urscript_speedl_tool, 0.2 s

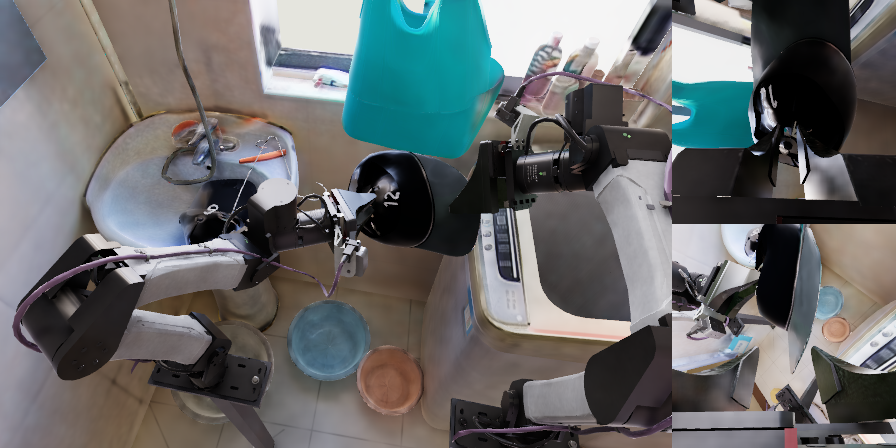R 209 529 433, -69 59 42, 72 49 49, 69. L 58 596 483, 95 9 28, 1 95 -32, 21. Camera 1288, 0 80 59, 100 0 0

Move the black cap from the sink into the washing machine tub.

speedl(in_tool([0.001, -0.003, 0.026, 0.01, -0.02, 0.02]), a=5) # right
rq_move(53) # right
speedl(in_tool([0.000, 0.000, 0.000, 0.00, 0.00, 0.00]), a=5) # left
rq_move(255) # left
